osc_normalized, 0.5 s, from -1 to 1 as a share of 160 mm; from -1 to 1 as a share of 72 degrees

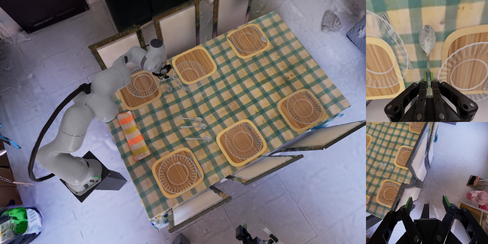R 354 -440 401, 48 1 -88, 2 -100 -1, 88. L 754 483 40, -1 -4 -100, -91 41 -1, 12. Camera 282 -116 1412, 22 19 -96, 67 -75 0

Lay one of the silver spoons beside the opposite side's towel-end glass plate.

[0.000, 0.000, 0.000, 0.000, 0.000, 0.000, -1.00, -0.005, -0.004, -0.049, -0.002, 0.002, 0.002, 1.00]
